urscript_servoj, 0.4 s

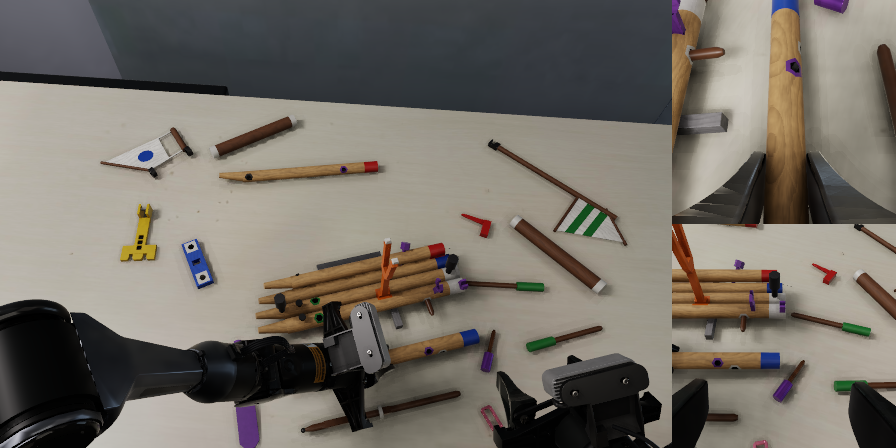R joints 20 31 -8 14 19 -14, 191 -235 162, 80 24 -55, 29 -96 0, 76. L joints -58 107 -44 20 -23 -2, 241 -67 27, 36 -67 -65, -93 -34 -16, 21. Camera -8 -31 734, 55 6 -83, 10 -99 0
servoj([0.3552, 0.5391, -0.1424, 0.2406, 0.3297, -0.2404]) # right
rq_move(56) # right
servoj([-1.0197, 1.8725, -0.7612, 0.3565, -0.4003, -0.0360]) # left
rq_move(199) # left

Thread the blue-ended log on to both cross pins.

rq_move(58) # right
servoj([-1.0129, 1.8808, -0.7721, 0.3734, -0.4239, -0.0459]) # left
rq_move(255) # left
